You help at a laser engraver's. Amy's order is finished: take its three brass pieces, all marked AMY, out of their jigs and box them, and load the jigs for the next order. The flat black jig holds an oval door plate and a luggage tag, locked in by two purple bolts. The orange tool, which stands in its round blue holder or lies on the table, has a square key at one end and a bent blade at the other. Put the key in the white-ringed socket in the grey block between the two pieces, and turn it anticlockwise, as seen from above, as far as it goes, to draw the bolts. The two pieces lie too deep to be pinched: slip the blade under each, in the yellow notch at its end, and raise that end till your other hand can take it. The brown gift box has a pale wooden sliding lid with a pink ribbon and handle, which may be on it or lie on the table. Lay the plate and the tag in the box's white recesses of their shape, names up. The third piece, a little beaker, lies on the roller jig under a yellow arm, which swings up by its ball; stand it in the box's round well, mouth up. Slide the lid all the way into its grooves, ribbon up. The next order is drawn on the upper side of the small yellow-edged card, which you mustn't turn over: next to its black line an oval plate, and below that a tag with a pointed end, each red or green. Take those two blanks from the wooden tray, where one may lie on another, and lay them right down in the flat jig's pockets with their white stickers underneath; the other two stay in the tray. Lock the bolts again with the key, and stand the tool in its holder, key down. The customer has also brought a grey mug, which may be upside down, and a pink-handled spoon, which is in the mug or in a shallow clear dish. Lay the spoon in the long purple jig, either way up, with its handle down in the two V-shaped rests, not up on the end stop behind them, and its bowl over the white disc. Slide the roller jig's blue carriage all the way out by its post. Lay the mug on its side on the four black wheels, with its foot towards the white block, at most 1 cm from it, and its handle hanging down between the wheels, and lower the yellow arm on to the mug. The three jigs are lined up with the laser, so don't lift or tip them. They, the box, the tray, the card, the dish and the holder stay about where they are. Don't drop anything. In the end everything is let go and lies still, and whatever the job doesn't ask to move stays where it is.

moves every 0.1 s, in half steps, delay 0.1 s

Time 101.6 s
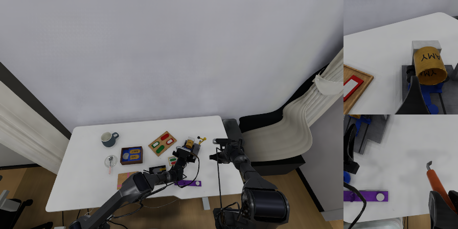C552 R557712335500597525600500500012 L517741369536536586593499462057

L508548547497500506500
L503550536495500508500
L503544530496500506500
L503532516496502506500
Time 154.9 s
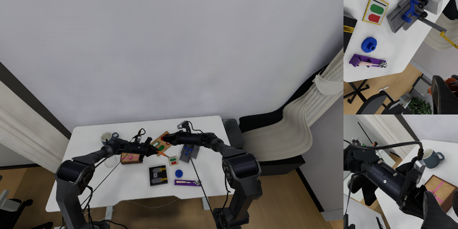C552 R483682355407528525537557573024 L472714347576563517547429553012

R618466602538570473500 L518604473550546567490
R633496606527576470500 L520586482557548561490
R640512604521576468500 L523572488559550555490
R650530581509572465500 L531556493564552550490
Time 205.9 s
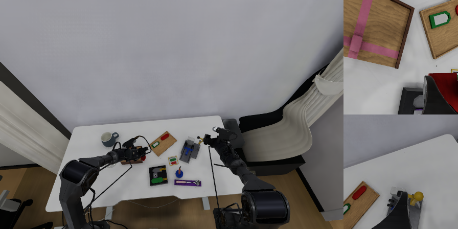C552 R549697361494565576597521490073 L444735355522588542588463530029

R570570414433500466500 L496516528532548529500
R541566393426488478500 L504514522528550526500
R514558385424482492500 L512514519530554525500
R492538403438478501500 L525518514532564525500
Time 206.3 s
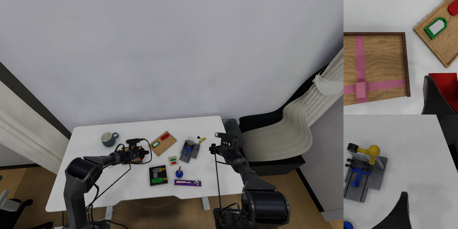C552 R559708347506587548599499489073 L444738360521584550597477497029

R482522424451480508500 L537520509536574525500
R487510459473488506500 L552522498536580521500
R494504481486496505500 L561520487536584519500
R499500494494500501500 L571520468535588515500
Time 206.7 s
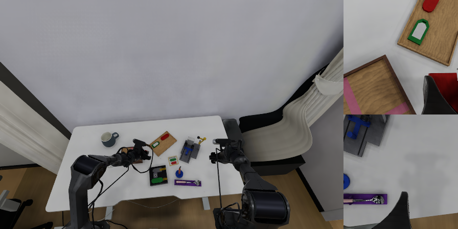C552 R557712335501596527600499500073 L449742361532578555590494457029

L576522454531588511500
L580524435528590504500
L581524421526592500500
L574526408521586494500
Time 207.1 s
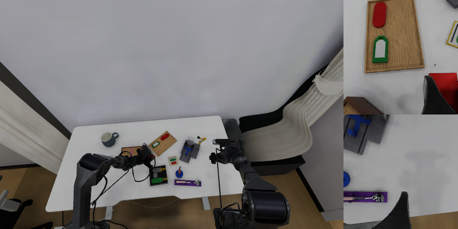C552 R557712335501597526600499501073 L461746355552571547559509420029

L567530401517582491500
L545540426509556493500
L526546452504532494500
L512530479502514496500
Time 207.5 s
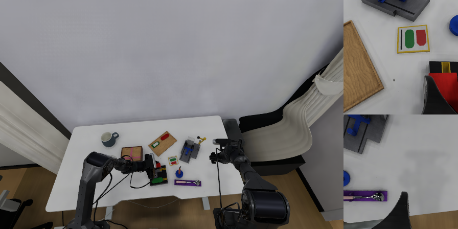C552 R557711335501597525600499501073 L470752342569567528524515404029

L511510493502508496500
L508496501503502494500
L508492503503502494500
L508494501
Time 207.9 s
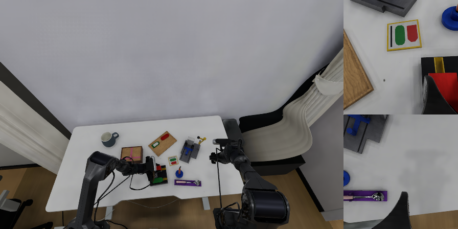C552 R557712335501597525600499501073 L471755340570567525520516403029

L506494501
L506496499
L504498498
L502498498
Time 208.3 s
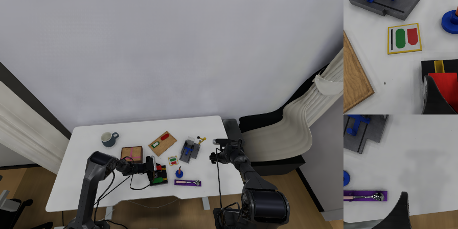C552 R557712335501597525600499500073 L472755340571565525520516403029

hold
hold
L500510500
L500518500500502498500
L500520500
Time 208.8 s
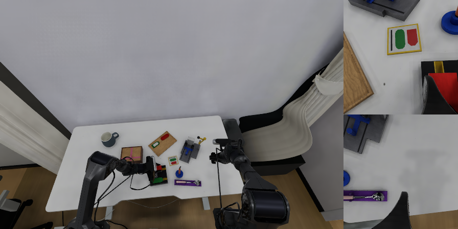C552 R557712335501597525600499500073 L472755340572565525520516403029

L498518500
L498510496
L499504494
L495502494
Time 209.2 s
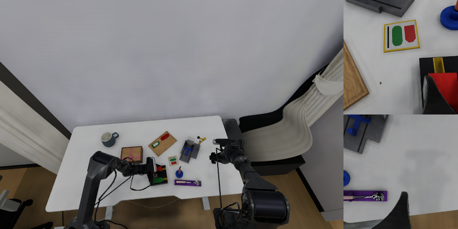C552 R557712335501597525600499500073 L472758340572565524519516403029

L491502493
L489504493
L485504493
L489506493490498503500
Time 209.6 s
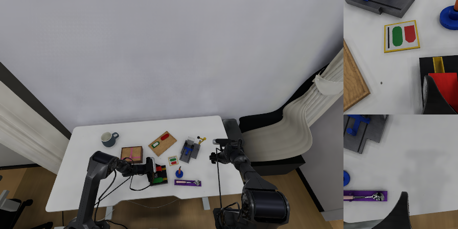C552 R557712335501597525600499500073 L471758340573564525518517403029

L493508493484498505500
L492510495479500508500
L494510499479502510500
L494510499479502512500
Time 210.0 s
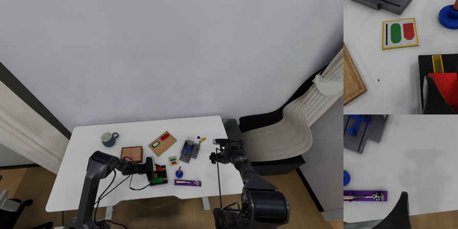C552 R557712335501597525600499500073 L471758339573566520518510402029

L494508499479502512500
L492506499485500511500
L492504499491498507500
L492502499496498506500
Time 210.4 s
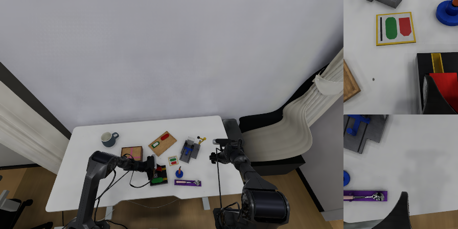C552 R557712335501597525600499500073 L471759339570570512516501401029

L492502499
L492502499
L492502499
L492502499
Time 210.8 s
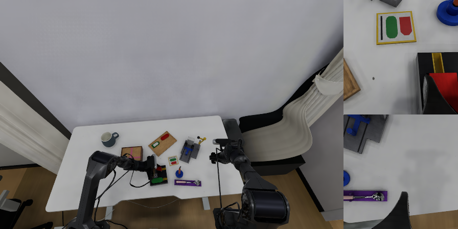C552 R557712335501597525600499500073 L471759339570570512516500401029

L494502499
L494502499
L494504499
L494504499
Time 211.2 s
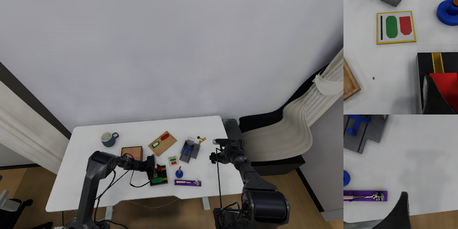C552 R557712335501597525600499500073 L471759339569571512516500401029

L494504499
L496502500
L496502500
L496502500
hold
L500504500
L502504500
L500504500
L500506498
L500506498500500500514
L500504498500500500507
L502504498
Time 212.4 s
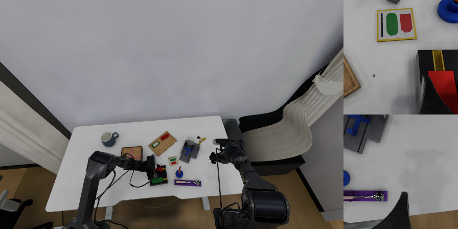C552 R557712335501597525600499500073 L470760339568573512517500401036

L514496497
L514496497
L512496497
L512496499
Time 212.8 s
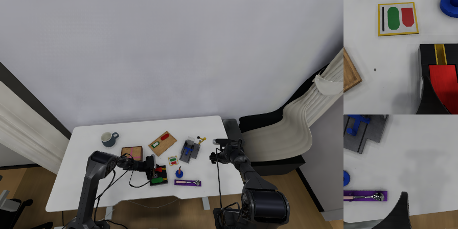C552 R557712335501597525600499500073 L469760339567573513518501402036

L510496499
L506496501
L504498502
hold
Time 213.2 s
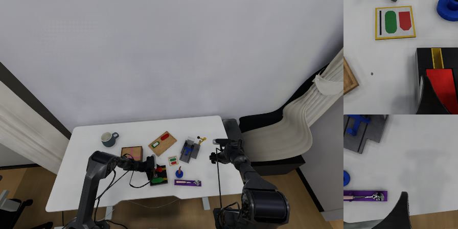C552 R557712335501597525600499500073 L470760339569572512517500401036

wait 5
R480508500498478498496 L502482500
R460516499496456496500 L504464500
R436524499495430492490 L483442513498494500500
R422528497497416488492 L458428520500488502500
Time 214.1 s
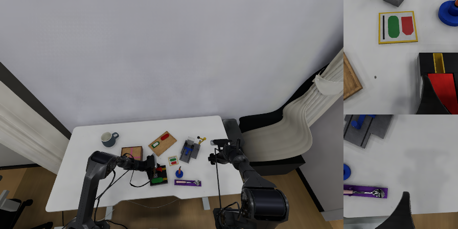C552 R554713334499597523599498513067 L471757340569571513518500402036

R416532499497408488489 L435444561500466504500
R416532499497406488492 L417464601501442506500
R416534497497406488489 L401476624499428506500
R416530501497406488493 L394474635500420504500
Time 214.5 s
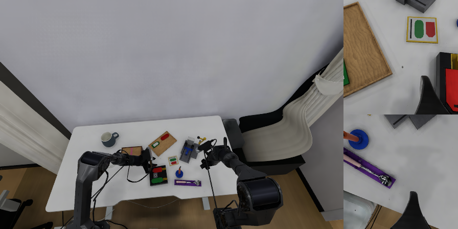C552 R541719333495599516581494559053 L463749350565572525535501406036

R415530503499406488489 L382466630500418500500
R416530501499404488492 L375462624498416498500
R416530499497404488489 L364462609496414496500
R416530499497404488492 L357460600495414494500
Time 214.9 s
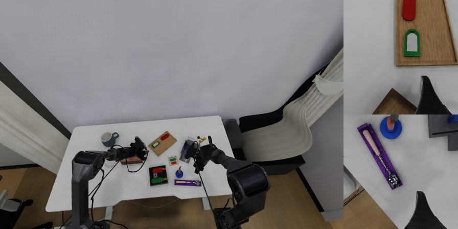C552 R527724333494599510540493591038 L445746370548572550572500431036

R418530499497404488500 L350460584493412489500
R420530495495404486500 L345460573493410485500
R422528491495406486500 L345462555492410481500
R427528490493408485500 L344462543490412477500
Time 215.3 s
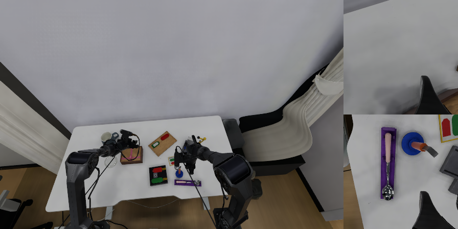C552 R512729334495600505489494599033 L422742384523572565596493473036

R443524489495424488500 L353464528488416475500
R457518490497438490500 L360464518488418471500
R477510492497462494500 L389470507490432473500
R491504493498478496500 L412474500494444477500
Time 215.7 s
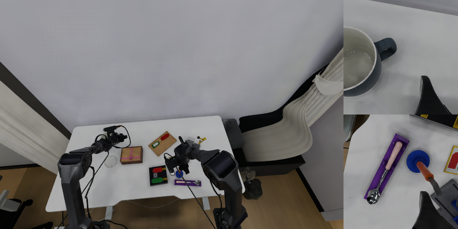C552 R503733333499600502452498588033 L399738388502575566596479520036

R499500494498490496500 L422474495494448477500
R501500494498494498500 L424472494494446473500
R501500494498494498500 L417468489493436465500
R501500494500494498500 L409466484492430457500
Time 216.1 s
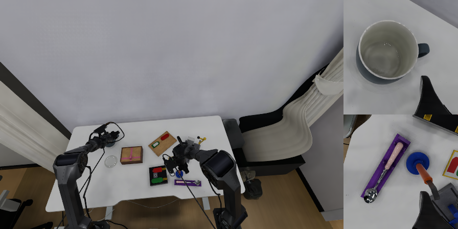C552 R502734333499600501448499586033 L388736388493578562582468548036

R501500494 L415464481492428449500
L427462480495430445500
L445466481495436439500
L459470482496438435500
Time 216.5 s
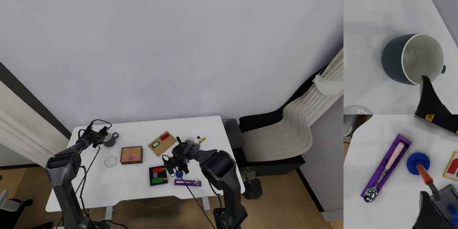C552 R502734333500600501446499584033 L375732385491583556544453576036

L471484483494442433510
L477496482492446433510
L484516481488448433523
L490536477484450430519
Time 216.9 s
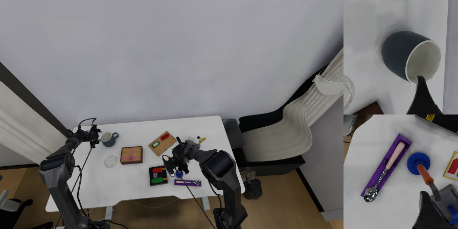C552 R502734333500600501446499584033 L370730384503585553498447585050

L498548480484454428527
L504548482486456427519
L505536490490458427526
L504526496492458425518
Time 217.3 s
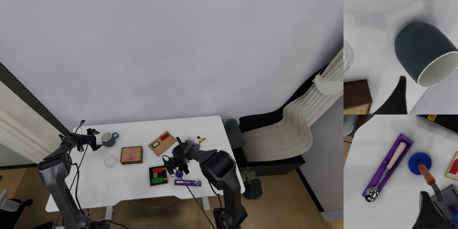C552 R502734333500600501446499584033 L369738381521584550457462582086

L502512504497460423509
L497504508501462424500
L495496508503470438500
L495490508504476450500
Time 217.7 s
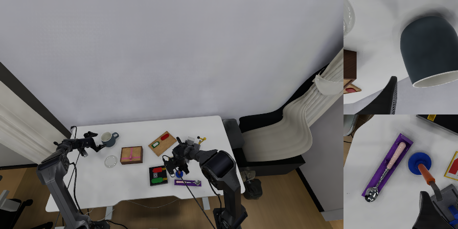C552 R502734333500600501446499584033 L368742383539573556428487568099

L500488504503488470500
L502488500502496482500
L504490498501500490500
L506492497501502494500
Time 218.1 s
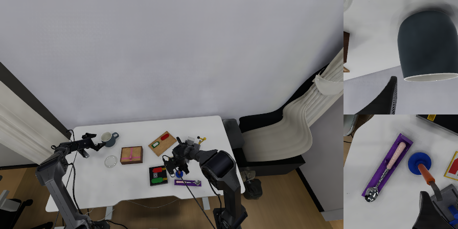C552 R502734333500600501446499584033 L367742384544566561421497561099

L506492497501502494500
L504492496501502494500
L504494496
L502496498
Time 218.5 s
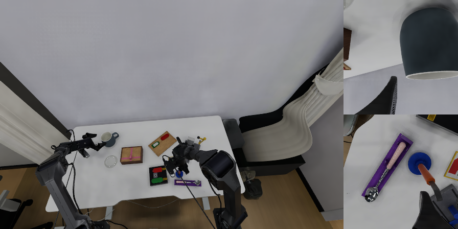C552 R502734333500600501446499584033 L368741384546565561421498561099

L498498498
hold
hold
hold
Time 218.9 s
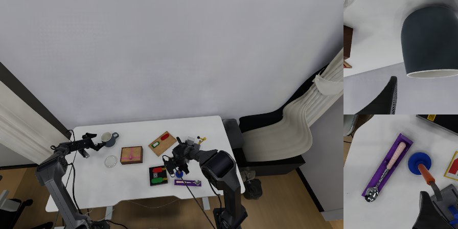C552 R502734333500600501446499584033 L368741383547564561421499562099

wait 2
R502524502498502500500
R502546504498506500500
R504564502498508498500
R504574502498510500500
R502560502498508500500
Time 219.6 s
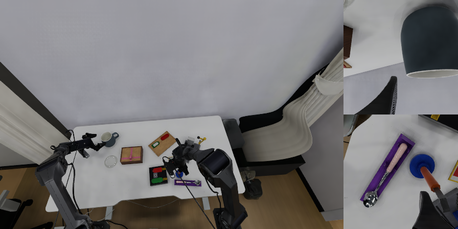C552 R502740332501600500447500585033 L368741383547564561421499561099

R502546504
R502536502
R502532502
R502524502
